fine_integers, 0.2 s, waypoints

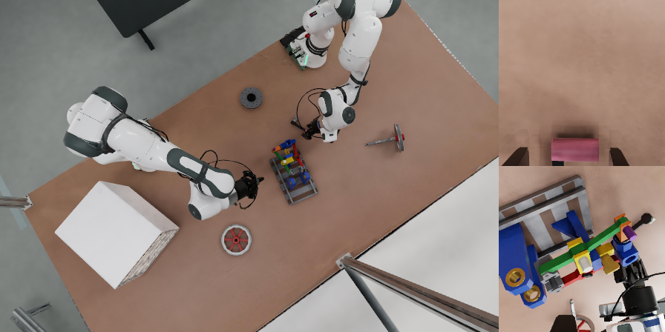R 429 -135 253, 3 79 -61, -86 33 38, 0. L 329 235 29, -26 -22 -94, 42 -90 9, 57. Camera 547 -258 1466, -16 9 -98, 56 83 -1
42940,-13489,25340,-12079,21573,10294,0,32912,23467,2900,28834,6080,-4526,5726

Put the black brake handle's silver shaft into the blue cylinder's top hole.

42947,-13491,25323,-12088,21571,10290,0,33224,23053,1985,28816,6080,-4505,5716
